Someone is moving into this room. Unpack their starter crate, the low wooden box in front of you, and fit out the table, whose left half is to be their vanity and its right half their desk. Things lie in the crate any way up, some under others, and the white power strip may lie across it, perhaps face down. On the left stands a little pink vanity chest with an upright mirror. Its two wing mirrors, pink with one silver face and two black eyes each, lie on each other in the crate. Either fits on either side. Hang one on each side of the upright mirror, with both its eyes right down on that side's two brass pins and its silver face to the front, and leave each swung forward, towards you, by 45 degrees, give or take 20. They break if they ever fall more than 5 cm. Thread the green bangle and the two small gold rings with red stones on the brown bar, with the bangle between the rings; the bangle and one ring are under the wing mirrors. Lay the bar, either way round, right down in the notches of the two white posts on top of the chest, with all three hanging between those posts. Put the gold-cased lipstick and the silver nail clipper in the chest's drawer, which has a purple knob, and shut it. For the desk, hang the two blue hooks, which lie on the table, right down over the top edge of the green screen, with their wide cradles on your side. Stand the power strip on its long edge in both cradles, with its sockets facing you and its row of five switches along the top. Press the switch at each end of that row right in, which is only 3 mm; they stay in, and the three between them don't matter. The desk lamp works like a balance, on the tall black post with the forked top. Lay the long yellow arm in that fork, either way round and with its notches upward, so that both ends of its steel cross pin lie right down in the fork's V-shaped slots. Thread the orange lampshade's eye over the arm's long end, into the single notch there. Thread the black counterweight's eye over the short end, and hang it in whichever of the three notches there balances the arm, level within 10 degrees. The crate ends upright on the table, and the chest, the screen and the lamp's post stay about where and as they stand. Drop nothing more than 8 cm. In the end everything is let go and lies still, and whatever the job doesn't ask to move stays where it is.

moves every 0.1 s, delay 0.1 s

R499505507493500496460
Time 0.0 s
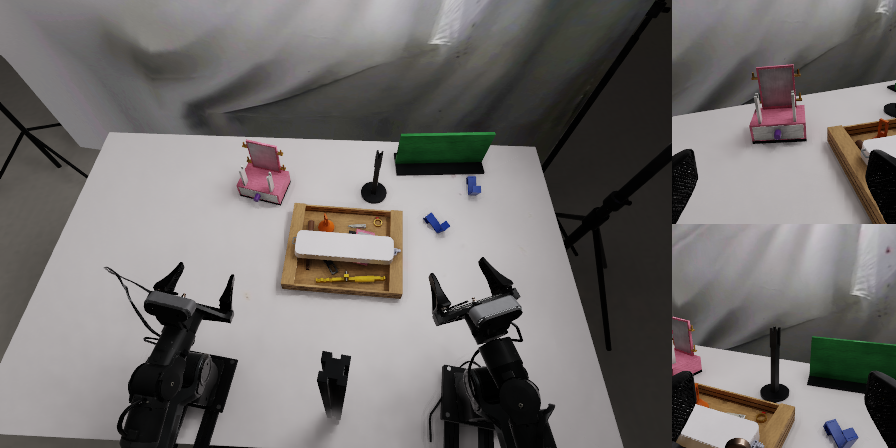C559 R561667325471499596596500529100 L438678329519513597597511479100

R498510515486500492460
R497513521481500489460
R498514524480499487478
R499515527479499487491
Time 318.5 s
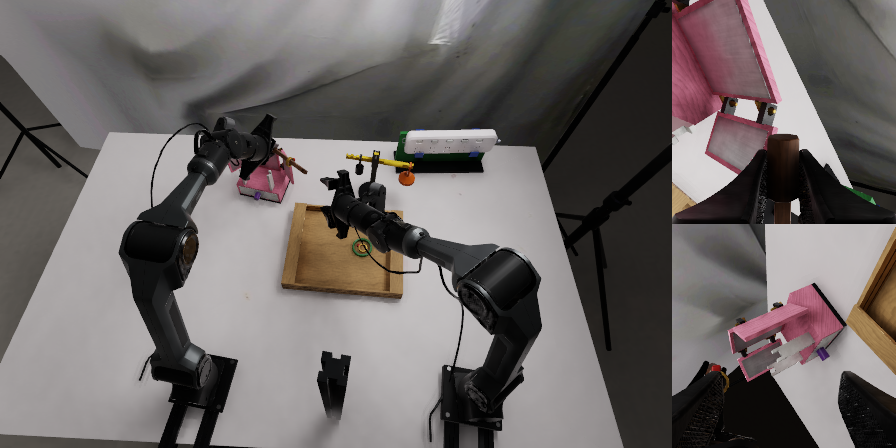C559 R497689384447547571500584445068 L463681414529571564547431555017

R520527488480501483500
R520527487480500483500
R521526486480500483500
R522527486480500483500
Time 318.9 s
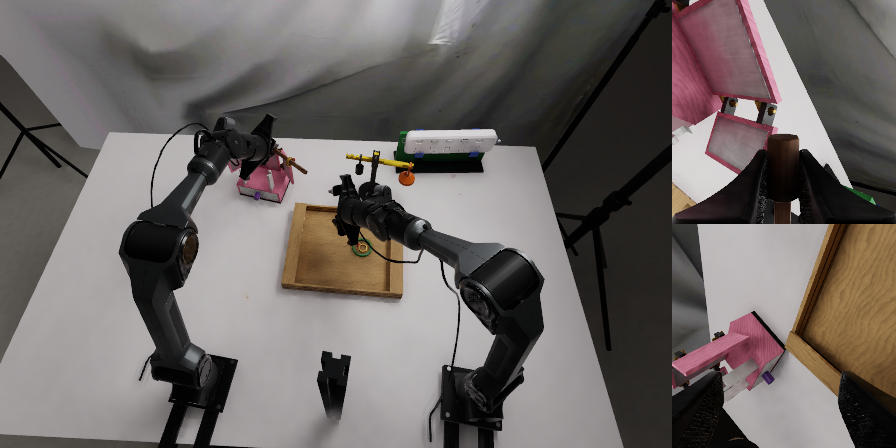C559 R503696380458569559513569429068 L463681414529571564547431555017

R522529485478500483500
R523533484477500483500
R523533483477499483500
R523532482477499483500
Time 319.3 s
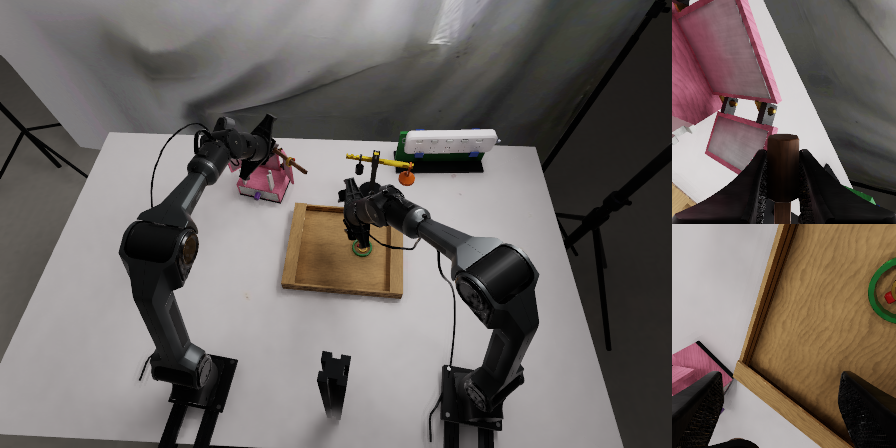C559 R510703376471585543523550416068 L463681414529571564547431555017

R516524485483500488500
R514522486484500489500
R512520488485500490500
R513520488485499490500
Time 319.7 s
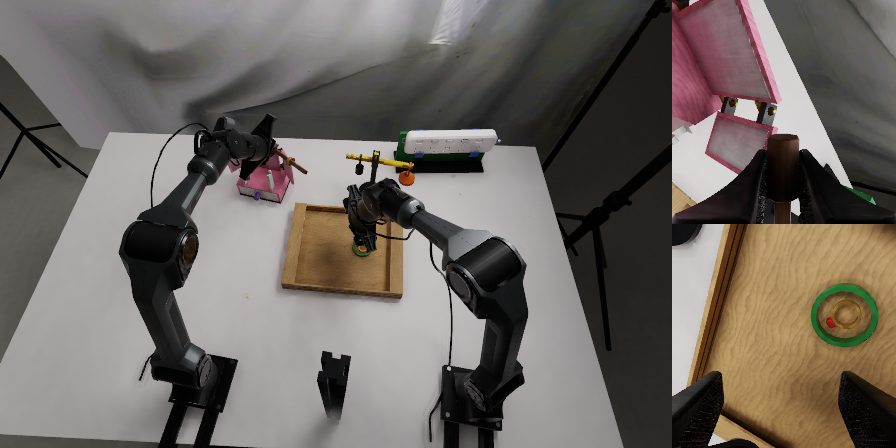C559 R515709372482595527528531409068 L463681414529571564547431555017

R511517490489499492500
R509515490490499492500
R507514492490500493500
R507514492490500493500
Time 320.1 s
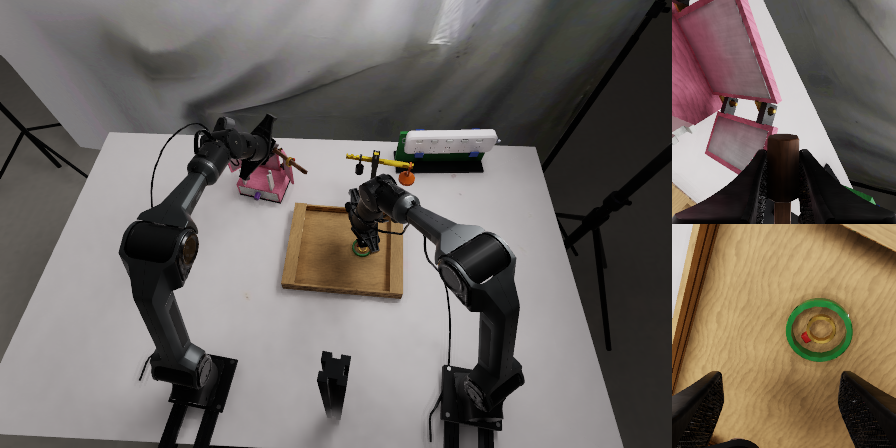C559 R517712371488598518530521407068 L463681414529571564547431555017

R507514491490500493500
R508514492491499493500
R508514492491499493500
R507512493492499494500
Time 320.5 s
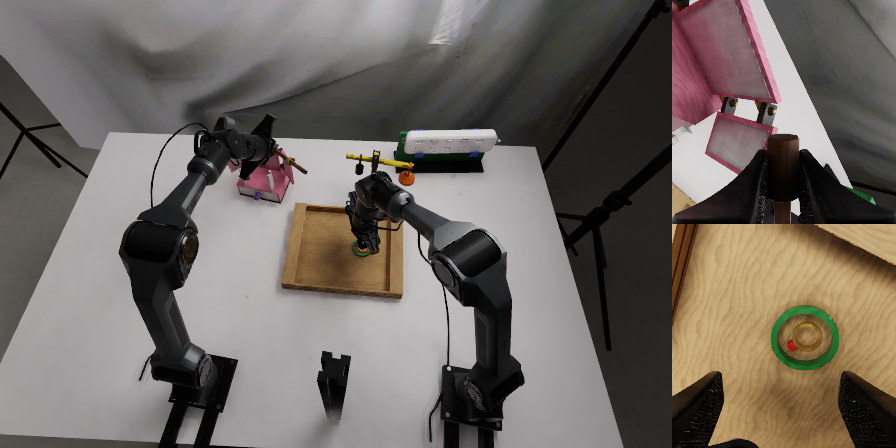C559 R519715370493599511531512406068 L463681414529571564547431555017

R505509494494500496500
R504507494495500497500
R504505495496500497500
R503505495496500497500
